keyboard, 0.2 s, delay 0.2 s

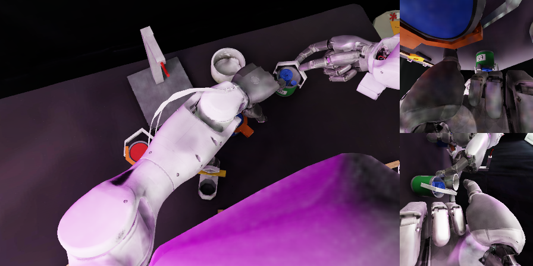R 245 675 406, -91 35 -24, -9 -71 -70, 42, tips -45 -71 196, -42 -126 200, -24 -81 96, -2 -80 90, 17 -88 80. L 174 754 344, 34 93 11, 45 -26 86, 76, tips -51 57 188, -53 150 194, -24 86 93, -4 87 86, 15 92 76. Camera 795, 0 94 33, 100 0 0

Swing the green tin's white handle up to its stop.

R> a1 r2 s3 z3 L> z2
